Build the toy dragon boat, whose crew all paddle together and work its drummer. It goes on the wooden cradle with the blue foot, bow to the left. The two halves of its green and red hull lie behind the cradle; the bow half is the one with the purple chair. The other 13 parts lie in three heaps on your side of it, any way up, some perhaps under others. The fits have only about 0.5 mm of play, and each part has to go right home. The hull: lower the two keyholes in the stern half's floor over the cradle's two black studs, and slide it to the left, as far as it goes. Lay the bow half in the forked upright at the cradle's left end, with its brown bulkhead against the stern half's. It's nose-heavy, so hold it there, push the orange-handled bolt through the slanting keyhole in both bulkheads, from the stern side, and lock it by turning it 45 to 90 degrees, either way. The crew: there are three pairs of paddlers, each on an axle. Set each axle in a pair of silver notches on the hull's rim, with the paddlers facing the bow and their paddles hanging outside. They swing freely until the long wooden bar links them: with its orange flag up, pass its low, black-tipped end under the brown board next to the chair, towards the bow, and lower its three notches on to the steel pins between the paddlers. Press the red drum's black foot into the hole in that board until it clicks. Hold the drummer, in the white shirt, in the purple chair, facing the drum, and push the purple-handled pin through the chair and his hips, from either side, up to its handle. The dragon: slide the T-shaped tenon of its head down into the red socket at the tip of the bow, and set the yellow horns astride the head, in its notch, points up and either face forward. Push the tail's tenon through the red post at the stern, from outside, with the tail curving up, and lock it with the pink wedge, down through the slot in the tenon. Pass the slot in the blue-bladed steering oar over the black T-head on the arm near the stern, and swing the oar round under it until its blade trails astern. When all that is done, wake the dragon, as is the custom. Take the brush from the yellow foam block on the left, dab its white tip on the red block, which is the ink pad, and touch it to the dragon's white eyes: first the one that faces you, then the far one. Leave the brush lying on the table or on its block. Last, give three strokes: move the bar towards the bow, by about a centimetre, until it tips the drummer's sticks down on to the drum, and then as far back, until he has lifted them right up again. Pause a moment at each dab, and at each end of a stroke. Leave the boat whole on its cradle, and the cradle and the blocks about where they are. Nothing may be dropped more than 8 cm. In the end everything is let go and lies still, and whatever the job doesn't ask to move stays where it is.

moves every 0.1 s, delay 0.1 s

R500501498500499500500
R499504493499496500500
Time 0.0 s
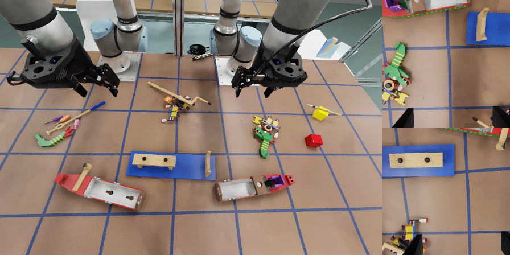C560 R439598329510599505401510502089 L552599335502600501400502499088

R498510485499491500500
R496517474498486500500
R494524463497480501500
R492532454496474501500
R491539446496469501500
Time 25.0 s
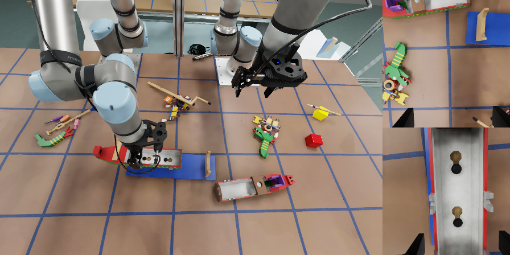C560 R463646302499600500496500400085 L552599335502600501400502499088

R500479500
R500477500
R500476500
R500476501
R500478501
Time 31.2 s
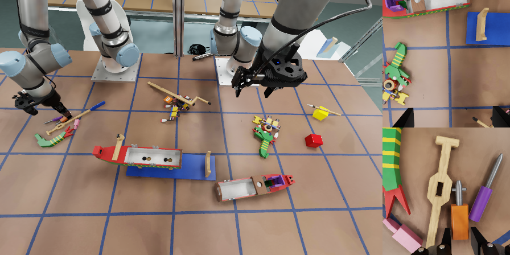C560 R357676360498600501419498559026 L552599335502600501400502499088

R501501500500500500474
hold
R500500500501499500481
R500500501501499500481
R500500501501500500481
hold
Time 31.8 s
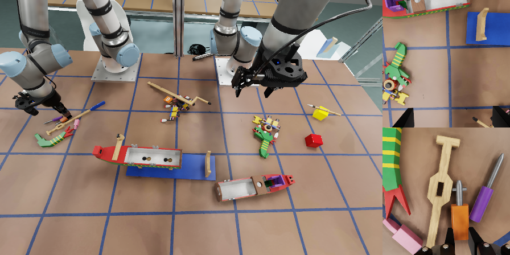C560 R357676360498600501419498558020 L552599335502600501400502499088

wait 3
R500498500
R500496500
R500490500
R500484500
R499479499
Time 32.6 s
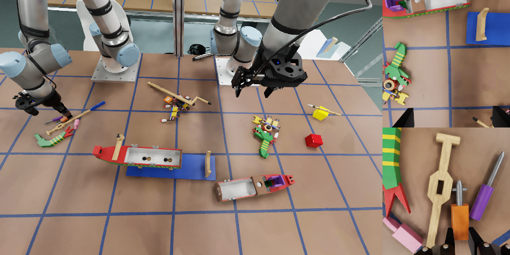C560 R357676361498600502419497559020 L552599335502600501400502499088

R499479499
R499483499
R499488499
R499493499
R498496499
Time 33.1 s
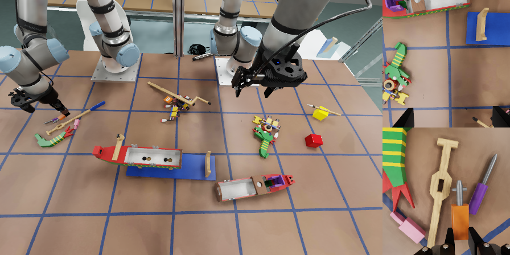C560 R357671361498600502419497559020 L552599335502600501400502499088

R498497499
R498498499
R499498500
hold
hold
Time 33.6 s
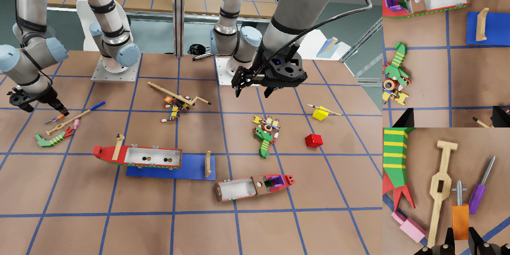C560 R357670360498600502419497559020 L552599335502600501400502499088

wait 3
L500501499
L500503496500502501500
L501506491501505502500
L502511485501509503500
L503515479501513505500
L504520473501517507500
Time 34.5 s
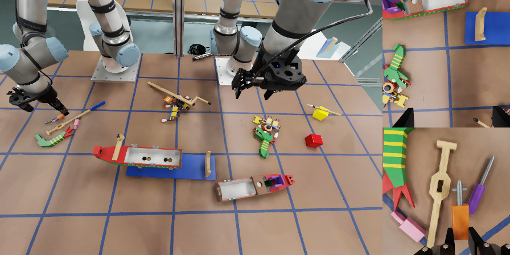C560 R357670361498600501419497559020 L552601332501600501400501503088

L506525467500520508500
L507529462500524509500
L509533458499526511500
L512537454498529512500
L514540451497531513500
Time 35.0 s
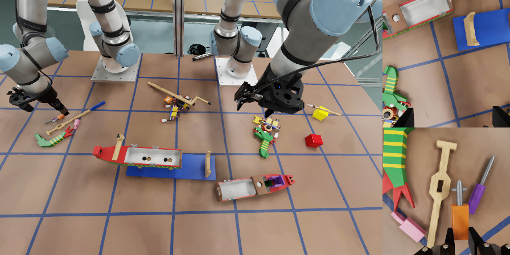C560 R357670361498600501419497559020 L554609322492600503404491526088

L516543449495532513500
L519546448494533514500
L521548448492534514500
L524550448490535514500
L526551449489535514500
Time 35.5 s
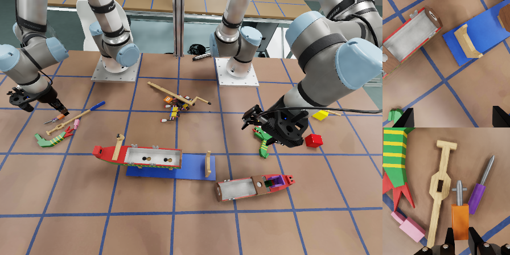C560 R357670361498600501419497559020 L559621308480598503418482554088

L527551451487534514500
L529551453486533514500
L529550456485532513500
L530549459484530512500
L530548462483528511500
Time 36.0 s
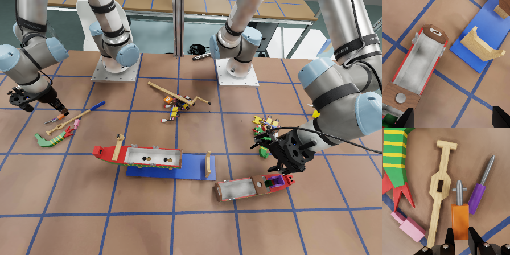C560 R357670361498600501419497559020 L567638293465594499448481583088

L529545466483526510500
L528542469484524509500
L526538473485522508500
L523534477486519507500
L520528481488516506500
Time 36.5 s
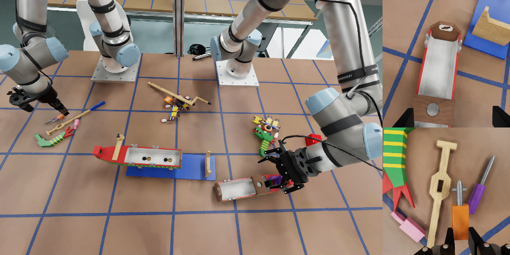C560 R357670361498600501419497559020 L575650284456590495471491595088

L516523485490512504500
L512516490493509503500
L508510493495505502500
L505506496497503501500
L503503497
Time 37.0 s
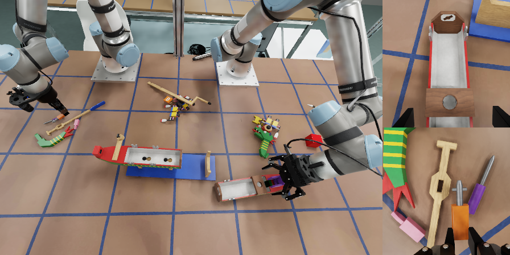C560 R357670361498600501419497559020 L579656280451587492483499599088

L502502498
hold
hold
hold
hold
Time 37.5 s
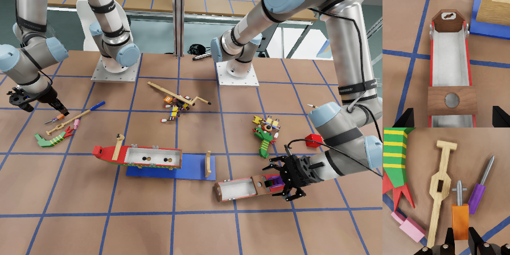C560 R357670361498600501419497559020 L580657279451587492484500599088

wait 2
L496505500
L493510500
L490515500
L487519500
L487520500
L487520500
L488519500
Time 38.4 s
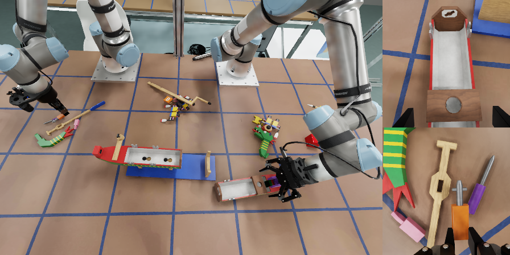C560 R357670361498600501419497559020 L578661279451587492484501599088

L488518500
L489517500
L490516500
L491514500
L492512501
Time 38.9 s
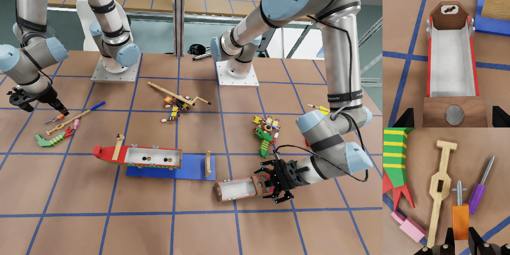C560 R357670361498600501419497559020 L575666278451587492484501599088

L493510501
L495507501
L496505501
L497503501501500500460
L498502501501500500460
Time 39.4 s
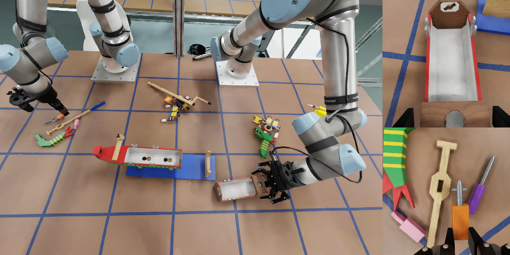C560 R357670361498600501419497559020 L573668278451587492484501599088

L498501501501500500460
hold
L500500500500500500460
L500499500500500500460
L500499500500500500460
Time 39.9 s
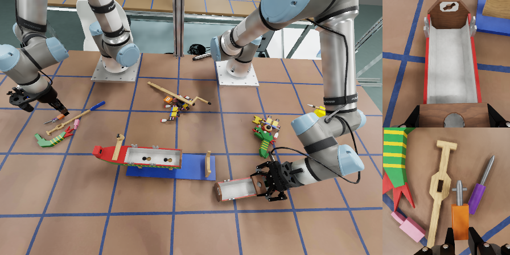C560 R357670361498600501419497559020 L572669278451587492484500599071

L500499500500500500460
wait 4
L501498500
L501496500
L501490500
L501484499
L501479499
L501479499
